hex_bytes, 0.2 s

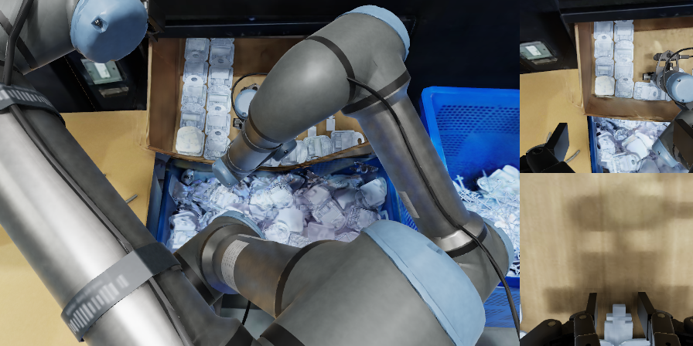R -39 917 789, 2 87 49, 100 2 -9, 37. L -233 371 532, -1 86 52, 100 3 -4, 88. Camera 856, -3 83 56, 100 3 0

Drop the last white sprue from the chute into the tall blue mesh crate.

7DF80280580080080093D800800800800800800000
